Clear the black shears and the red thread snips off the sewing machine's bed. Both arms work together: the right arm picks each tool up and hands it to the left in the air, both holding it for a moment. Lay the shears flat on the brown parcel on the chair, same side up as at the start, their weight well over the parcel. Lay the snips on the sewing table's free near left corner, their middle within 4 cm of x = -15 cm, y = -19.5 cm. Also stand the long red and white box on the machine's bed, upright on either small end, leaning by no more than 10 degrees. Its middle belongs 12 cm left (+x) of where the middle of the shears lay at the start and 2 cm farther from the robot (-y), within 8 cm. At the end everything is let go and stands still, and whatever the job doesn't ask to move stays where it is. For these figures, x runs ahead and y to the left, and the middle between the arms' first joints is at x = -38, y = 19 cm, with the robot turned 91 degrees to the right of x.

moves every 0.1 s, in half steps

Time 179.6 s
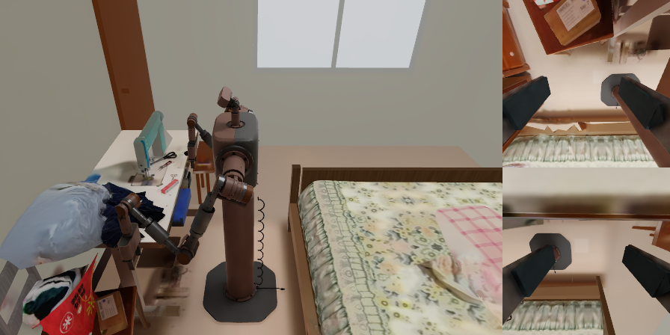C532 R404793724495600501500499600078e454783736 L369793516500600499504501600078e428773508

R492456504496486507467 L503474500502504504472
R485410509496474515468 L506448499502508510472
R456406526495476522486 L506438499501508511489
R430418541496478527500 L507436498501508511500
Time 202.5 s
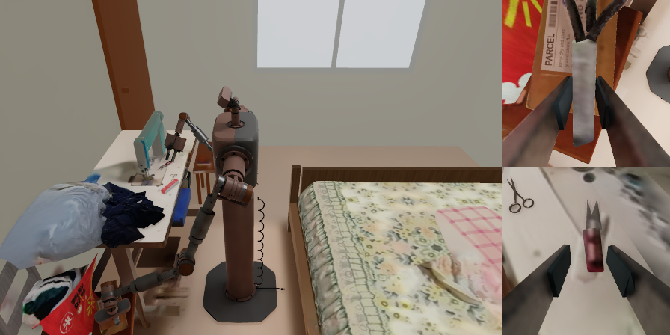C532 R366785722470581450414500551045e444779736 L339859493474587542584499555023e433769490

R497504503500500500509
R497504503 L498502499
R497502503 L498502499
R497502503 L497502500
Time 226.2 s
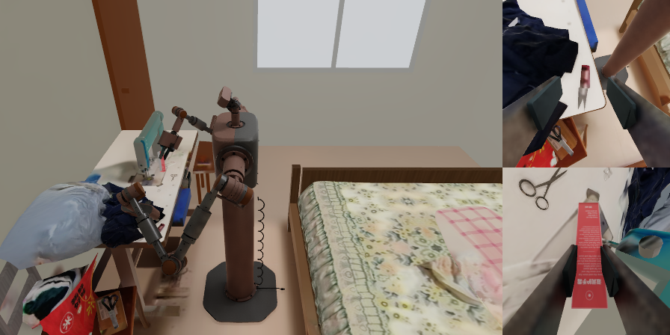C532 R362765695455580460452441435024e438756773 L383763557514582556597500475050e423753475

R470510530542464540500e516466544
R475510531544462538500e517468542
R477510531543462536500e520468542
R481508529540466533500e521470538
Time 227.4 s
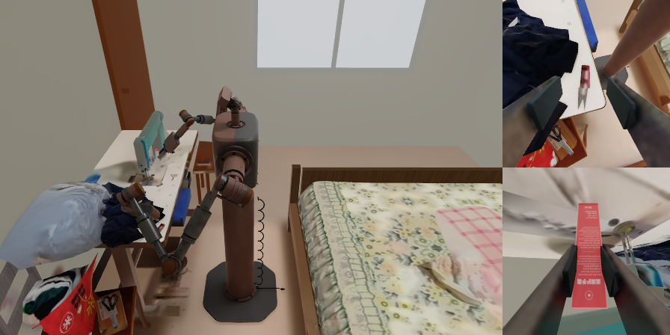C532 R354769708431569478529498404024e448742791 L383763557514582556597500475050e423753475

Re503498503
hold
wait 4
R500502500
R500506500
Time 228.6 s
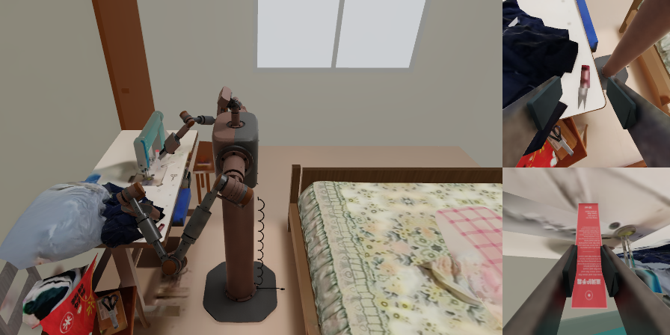C532 R354771708431569477530499405024e449743791 L383763557514582556597500475050e423753475

R500504500
R500504500
R500506500
R500506500
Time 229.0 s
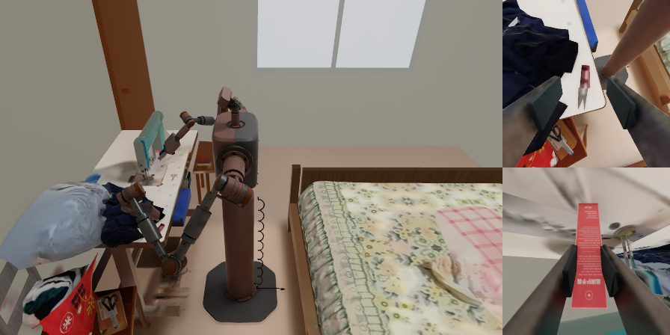C532 R354771708430568477530499405024e450743791 L383763557514582556597500475050e423753475

hold
R500502500
R500504500
R500506500
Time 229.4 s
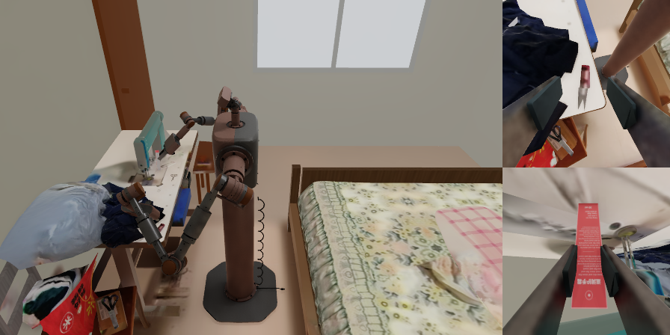C532 R354772708430568477530499405024e450743791 L383763557514582556597500475050e423753475

R500506500
R500506500
R500500500
R500500500
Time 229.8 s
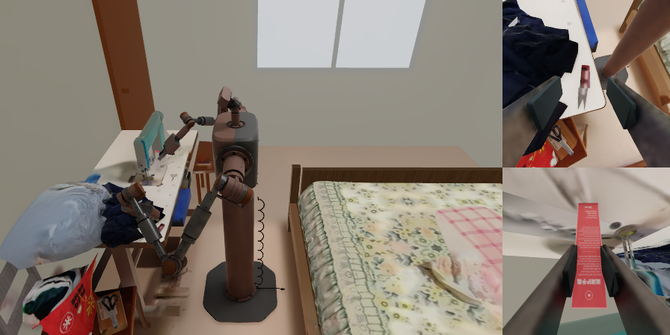C532 R353772708430568477530499405024e450744791 L383763557514582556597500475050e423753475

hold
hold
R500502500500500500530
R500500500500500500530
R500500500500500500511
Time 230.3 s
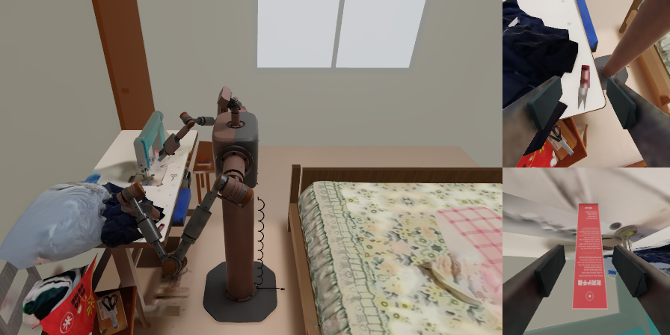C532 R353772708430568477530499405054e450743791 L383763557514582556597500475050e423753475

hold
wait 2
R531480510504500493500
R560458518504500485500
R571444524506500484500
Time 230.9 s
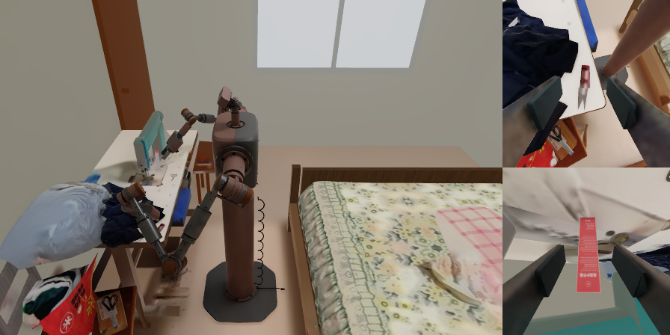C532 R362768711436574479530499405054e450741792 L383763557514582556597500475050e423753475

R568446525506500484500
R538466513505500491500e491496498
R507486504e495510493
hold
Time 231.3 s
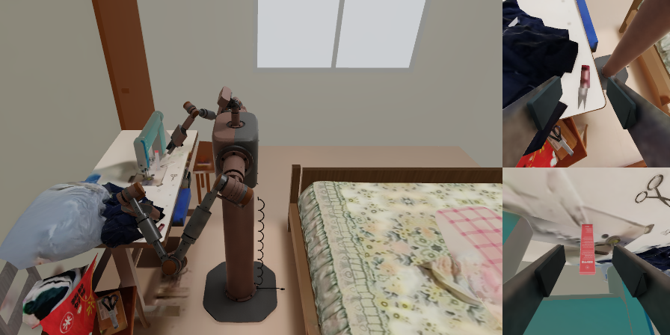C532 R369762713440578481530499405054e448739793 L383763557514582556597500475050e423753475

hold
hold
hold
hold
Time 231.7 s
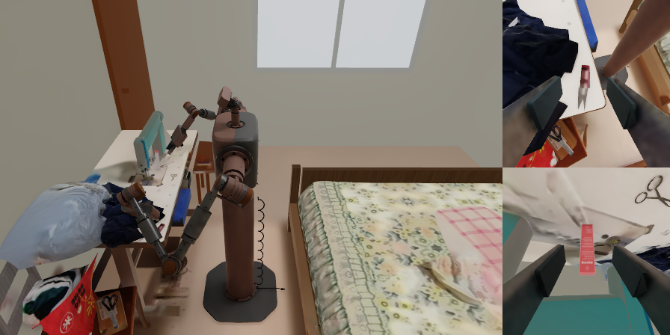C532 R369762712440578481530499405054e448739793 L383763557514582556597500475050e423753475

hold
hold
hold
hold
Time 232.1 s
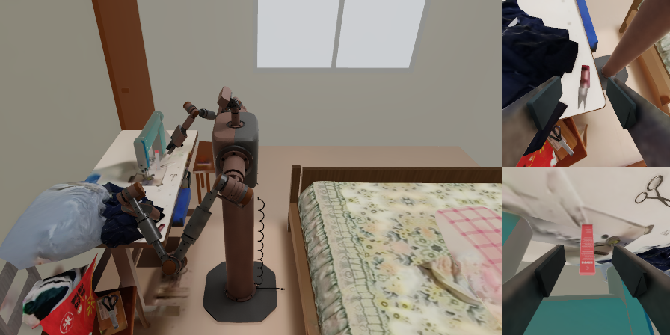C532 R369762713440578481530499405054e448739793 L383763557514582556597500475050e423753475

hold
hold
hold
hold
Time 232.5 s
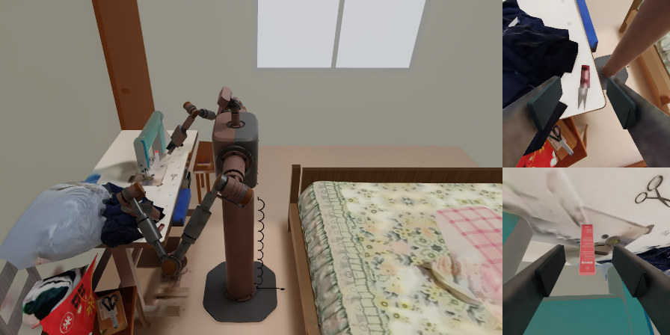C532 R369762713440578481530500405054e448739793 L383763557514582556597500475050e423753475

done
